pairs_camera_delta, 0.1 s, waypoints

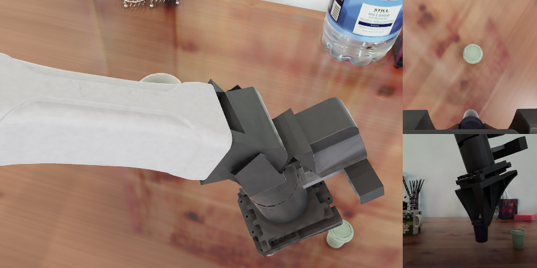R 86 134 574, 37 47 80, 27 77 -58, 33. Camera 621, 0 -59 -80

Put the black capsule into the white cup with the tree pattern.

position x=-59 y=-99 z=+5 rotation rx=+3.6 ry=-6.5 rz=-17.9 grip=-11
